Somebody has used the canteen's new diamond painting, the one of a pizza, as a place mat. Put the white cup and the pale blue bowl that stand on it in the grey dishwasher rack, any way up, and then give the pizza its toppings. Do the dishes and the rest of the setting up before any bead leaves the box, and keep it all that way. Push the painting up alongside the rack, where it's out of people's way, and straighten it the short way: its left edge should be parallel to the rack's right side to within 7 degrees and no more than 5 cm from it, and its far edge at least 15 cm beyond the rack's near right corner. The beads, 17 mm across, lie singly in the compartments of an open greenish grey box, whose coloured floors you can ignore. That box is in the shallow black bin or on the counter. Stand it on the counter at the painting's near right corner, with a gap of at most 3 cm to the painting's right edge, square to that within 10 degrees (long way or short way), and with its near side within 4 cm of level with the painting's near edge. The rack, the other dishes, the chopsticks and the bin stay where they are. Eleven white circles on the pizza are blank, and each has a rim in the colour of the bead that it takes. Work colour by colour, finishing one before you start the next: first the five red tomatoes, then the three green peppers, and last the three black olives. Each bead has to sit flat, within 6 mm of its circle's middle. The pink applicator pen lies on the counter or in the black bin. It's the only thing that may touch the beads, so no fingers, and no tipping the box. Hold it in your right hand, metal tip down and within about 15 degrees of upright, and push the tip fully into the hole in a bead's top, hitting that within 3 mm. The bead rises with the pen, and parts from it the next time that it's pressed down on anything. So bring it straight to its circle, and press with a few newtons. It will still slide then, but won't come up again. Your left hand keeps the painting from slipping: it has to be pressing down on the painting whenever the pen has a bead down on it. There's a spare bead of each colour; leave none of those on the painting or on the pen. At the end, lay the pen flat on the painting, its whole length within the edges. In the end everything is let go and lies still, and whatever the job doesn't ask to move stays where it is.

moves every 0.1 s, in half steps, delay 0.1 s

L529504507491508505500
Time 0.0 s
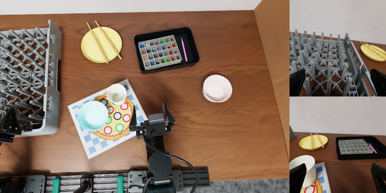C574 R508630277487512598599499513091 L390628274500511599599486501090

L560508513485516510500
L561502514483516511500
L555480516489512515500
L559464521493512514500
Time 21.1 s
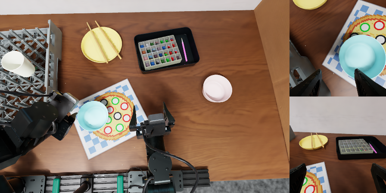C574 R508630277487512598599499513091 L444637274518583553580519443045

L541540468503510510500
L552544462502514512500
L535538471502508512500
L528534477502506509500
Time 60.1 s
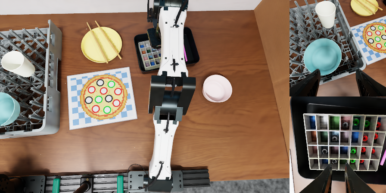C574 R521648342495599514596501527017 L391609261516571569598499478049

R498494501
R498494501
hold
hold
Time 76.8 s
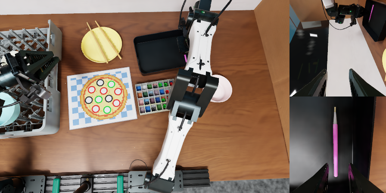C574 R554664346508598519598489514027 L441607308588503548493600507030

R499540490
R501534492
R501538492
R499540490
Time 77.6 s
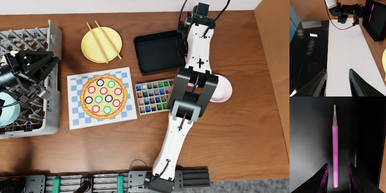C574 R554668346508598519598489514027 L441607308588503548493600507030

R499520490
R501520492
R501518492
R501518492
R499516493
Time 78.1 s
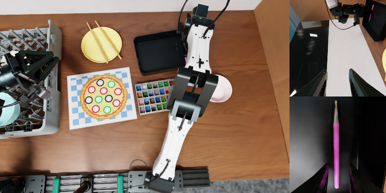C574 R554669345508598518598489514027 L441607308588503548493600507030

R499512496
R499510496
R501510494497500500472
R501510494497500500472
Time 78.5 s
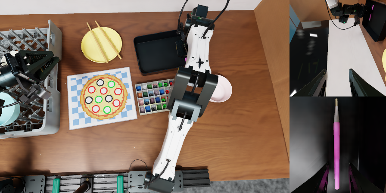C574 R554670345508598518598489514018 L441607308588503548493600507030

R500510497497500500491
R502510496499500498495
R500508497499500498495
R501510494497500500495
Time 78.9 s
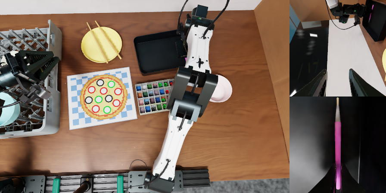C574 R554670345508598518598489514006 L441607308588503548493600507030

R501508494
R502508496
R500508497
R500508497
R504480505502500499495
R506450513506502498495
R507442518507500496495
R505416522510500497495
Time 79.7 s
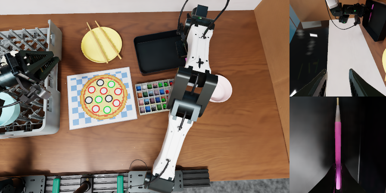C574 R554670344508598515598489514006 L441607308588503548493600507030

R505390525513500497495
R503386529519500497495
R481394518520498499495
R456410495513494503495
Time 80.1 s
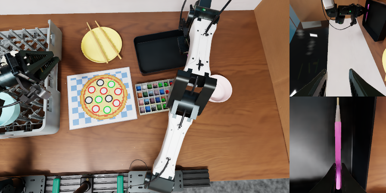C574 R554662344509599513598489514006 L441607308588503548493600507030

R437402480509492505495
R424374487517488504495
R420356494524488504495
R418356493525490505495
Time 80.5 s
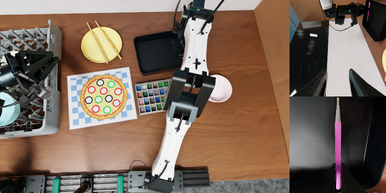C574 R547659339507599509598491519006 L441607308588503548493600507030

R441382497524494506495
R437396493522494508495
R428406485520494509495
R412400485522492511495
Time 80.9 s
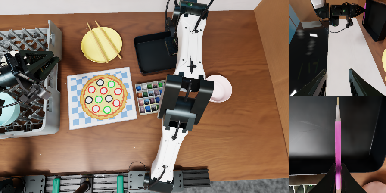C574 R538651334506599510597491525006 L441607308588503548493600507030

R427398496523494509495
R427398496525494511495
R424402487523494512495
R411402480523492512495
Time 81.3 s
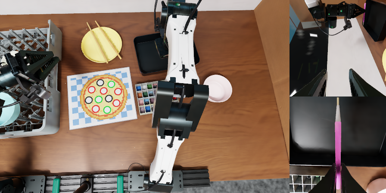C574 R528646331504599512595493529006 L441607308588503548493600507030

R425406492523494512495
R424404490523494512495
R423408483521494513495
R410406476521492513495
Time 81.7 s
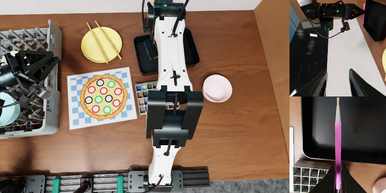C574 R519642328502599514594493534006 L441607308588503548493600507030

R425410485521494513495
R426408483523494515495
R424410477520494515495
R410408470520492515495
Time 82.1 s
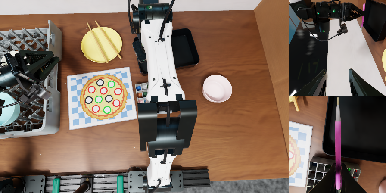C574 R509638324499599516592494538006 L441607308588503548493600507030

R425412479520494515495
R427412475518494516495
R426414470517494514495
R411412462517492517495
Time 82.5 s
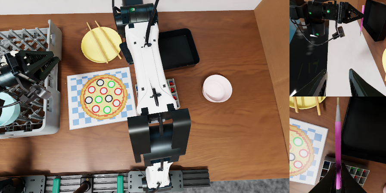C574 R499633322497598519590495543006 L441607308588503548493600507030

R428416469516494516495
R429414468517496517495 L516506507504500502500
R426414468517496517495 L530514514509500505500
R411406462517492517495 L541520521512500508500
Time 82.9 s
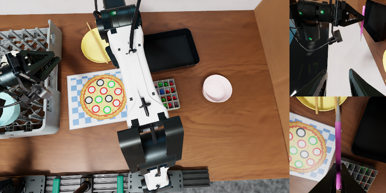C574 R488630317494598519588496548006 L443607308588502547493599508030

R432412468517494517495 L525516518509496508500
R431408474518496519495 L524516519509494505500
R427398475521496519495 L528518524507494502500
R415392469522492521495 L533528527
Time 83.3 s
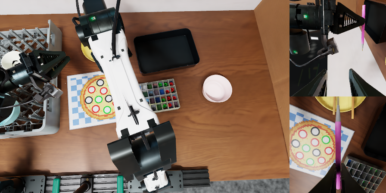C574 R477628312492598517585498552006 L450610311589503546491599513030

R430394478522494521495 L524524522
R459404488521500519495 L526512525
R478410495521504519495 L530500527
R483416496520502517495 L536498527
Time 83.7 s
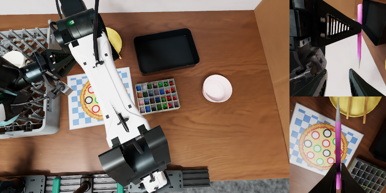C574 R470625309490598519583498555006 L454613313589503546490599512030

R483416496520502517495 L521500519
R483416496520500517495 L515504518
R483416496520500517495 L514506517
R483424496518500516495 L517506517
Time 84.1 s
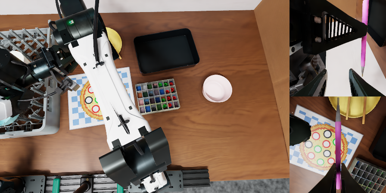C574 R470623309488597521584498554006 L459613316588502547490599513030

R488448495512500511495 L514506514
R493480495502500506495 L513506513
L513508513
R500508500 L514510514
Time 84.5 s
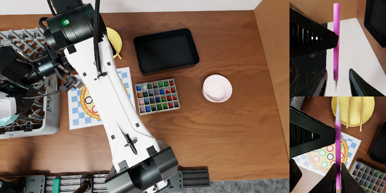C574 R468613309482594528584500554006 L462612318588502547491599514030

R500508503 L510510512
R501508504 L505508509
R501510504 L499508506
R501508504 L498508504
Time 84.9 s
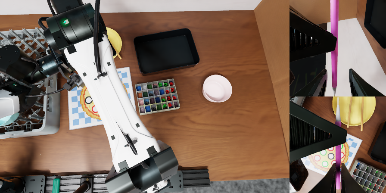C574 R468613309482594528584500554006 L464613319588502547490599514030

R501510504 L498508504
R500510503 L498508504
R501508502 L498506504
R501506502 L500506503
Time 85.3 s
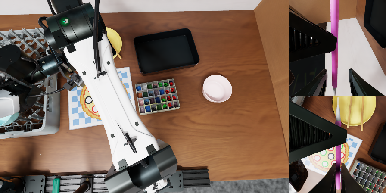C574 R468614309482595527584500554006 L464613319588503548490599513030

hold
hold
hold
hold
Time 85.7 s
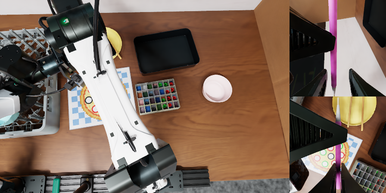C574 R468614309482595527584500554006 L464614320588503548489599513030

L500494497500502500470
L500488497500502500470
L499494498498500501491
R502496499 L497496497498500501495
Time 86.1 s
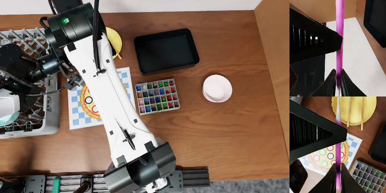C574 R468615309483595526584500554006 L464613320588503547489599513006

R500496497 L497494497500500500495
R500496497 L496496495500500500495
R500496497503498500519 L496496495
R500496497503500500519 L496496495
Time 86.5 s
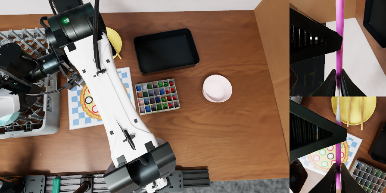C574 R468615309483595526584500554008 L464613320588504547489599513006

R500498497501500502514 L497494497
R502498496 L497492497
R502498496 L497492497
R502498496 L497492497
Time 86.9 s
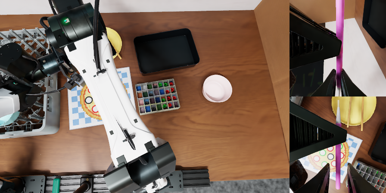C574 R468615309483595527584500554024 L464614320588504547489599512006

R502498496 L497492497
L497492497
R500498500511500507500 L497500500488500492495
R498498501520500512500 L497512503477500485495
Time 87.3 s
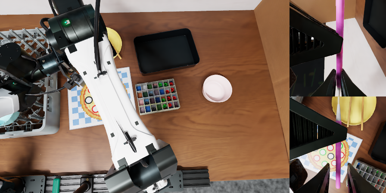C574 R468615309482594528584500554024 L464613320588504547489599512006

R502498496524500516500 L495520504466500478495
R502496493524500516500 L497530505458500475495
R502502493524500516500 L497548505451500476495
R503506495523500515500 L495560507445500475495
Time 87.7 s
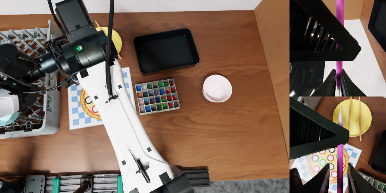C574 R466613310471584546584499555024 L464609319588498547501600502006

R506510495521500516500 L496568508444502476495
R507508496521500516500 L496566508443502475495
R509508498523502518500 L497562505444502476495
R507510499523502518500 L495562504444500476495
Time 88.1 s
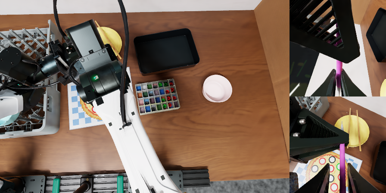C574 R466613310463573558583499555024 L464612320588497547512598484006

R506510498521502516500 L497558503445500475495
R506512498520502517500 L498560501445500475495
R507512499520502517500 L502560499443500475495
R508514501518502519500 L503560497443500475495
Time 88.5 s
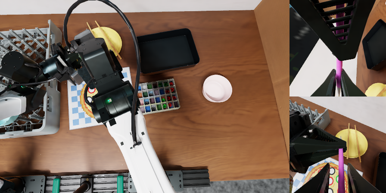C574 R466612310455557569583497556024 L464614319588495547524590465006

R507516499509504514500 L501554502456500482495
R507518499499504506500 L503550503468500490495
R507512502495504504500 L503546503478500495495
R505506503 L504542502483500498495
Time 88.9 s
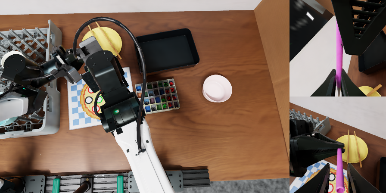C574 R466613309452548573583498556024 L463616319588495548532582452006

R505506503 L504544502486500502495
R507506505 L504544502487500500495
R505506506 L503536500490500501495
R503506503 L503522500493500501495
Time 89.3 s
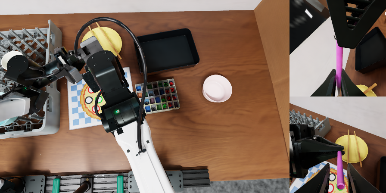C574 R467613309452548573584500555024 L464621319588497548532578447006

R500506503 L500504500
R500506503
R501506502
R501506502
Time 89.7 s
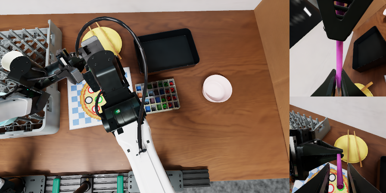C574 R467613310452548574584500554024 L464621319587498548532578446006

R500506503
R498506501
R498506501
R498504501
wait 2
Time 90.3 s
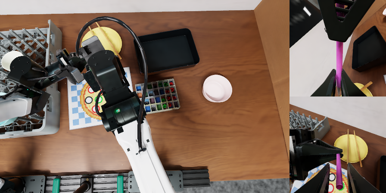C574 R467614310452549573584500554024 L464622319587498548532578446006

hold
hold
R500500500500500500476
R500500500500500500476
R500498500502500499493
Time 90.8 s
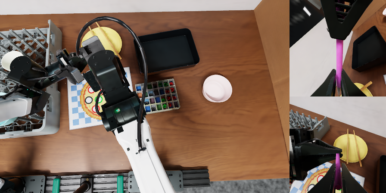C574 R467614310453549573584500554006 L464622319588498548532578446006

R499498498500498500495
R499500498500498500495
R499498498500498500495
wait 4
L500498500503500500535
L500498500503500500535
L500498500502500499522
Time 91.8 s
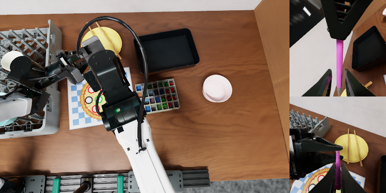C574 R467614310452549573584501555006 L464622319588498548532578446028

hold
hold
hold
hold
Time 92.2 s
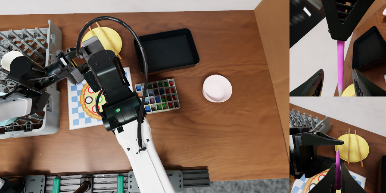C574 R467614309451549572583501555006 L464622319588498548532578446039

hold
L474504485
L449506470
L433508457496500501500
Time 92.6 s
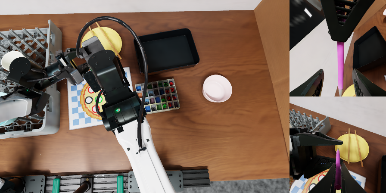C574 R467614309451549572583501555006 L463622318587497548532578447039

L443498459486496496500
L465498458474496491500
R505506503488504492495 L488506461463494487500
R511514507476508486495 L496514467453490484500
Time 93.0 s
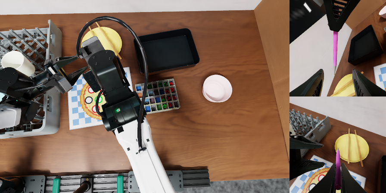C574 R467616308452553570583502555006 L454624311586501551535572440039

R513510515470512483495 L498516470450486484500
R512504521470514483495 L504516471451486481500
R514506523469516484495 L503516472451484481500
R515508524469518484495 L501520473449484483500
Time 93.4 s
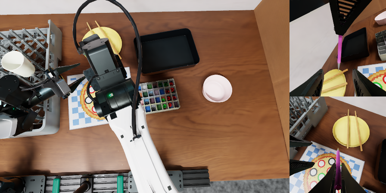C574 R469619308462570560585503552006 L455627306584507554542555428039

R515510524469518484495 L501518470449482483500
R518512524469520484495 L501516473449482483500
R518512524469520484495 L501516473449482483500
R518512524470520486495 L500516474451482481500
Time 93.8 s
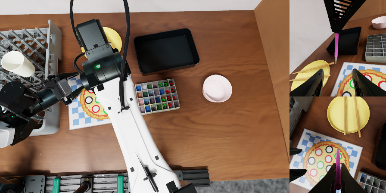C574 R472623309474586544589503546006 L456631301580517557550531419039

R512506524482516491495 L497510481464486485500
R511506522485516492495 L499510483469488487500
R513508515484514490495 L499514483470490489500
R513510518484514490495 L502514480471490490500
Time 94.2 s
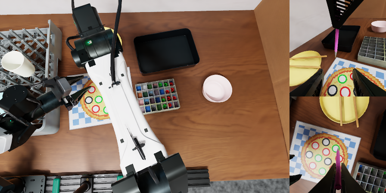C574 R473624310483593532591503541006 L456632298578523558557512419039

R513512518486514493495 L499510483475492492500
R513512518485514492495 L498506488482494494500
R513512515481514490495 L496502493491496495500
R513514518480516488495 L498502494496498498500
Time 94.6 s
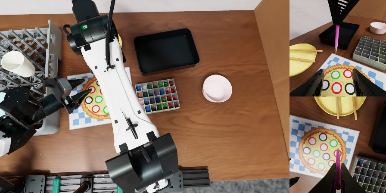C574 R475626311489597521593502538006 L457634296577527558560501420039

R510514518487514490495 L499504493
R507510518496510495495 L499502493
R506504513500508497495 L499502493
R506500511502508499495 L499500496
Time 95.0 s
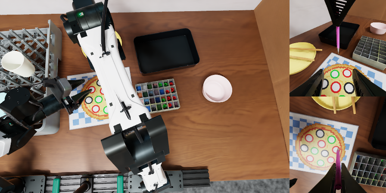C574 R476627312494599514594501535006 L457634296577527558561500420039

R506502511502508499495
R506504508499508498495
R504504507
R501504504
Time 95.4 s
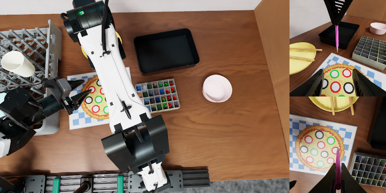C574 R476627313495599515594500533006 L457634295577527558561500420039

hold
hold
hold
hold
